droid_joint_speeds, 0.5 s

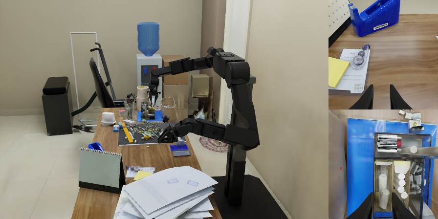R joints -57 59 66 -68 -14 73 6, 435 -387 97, 8 35 -93, 100 0 9, 22. L joints -2 -34 -6 110 32 14 -42, 434 326 135, 86 -3 -50, -3 -100 1, 20. Camera 533 1733 824, -8 -94 -34, -100 9 0

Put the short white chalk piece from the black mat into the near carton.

[-0.10, 0.04, 0.02, -0.16, -0.89, -0.08, 0.84, 0.77, 0.00, 0.00, 0.00, 0.00, 0.00, 0.00, 0.00, 0.80]
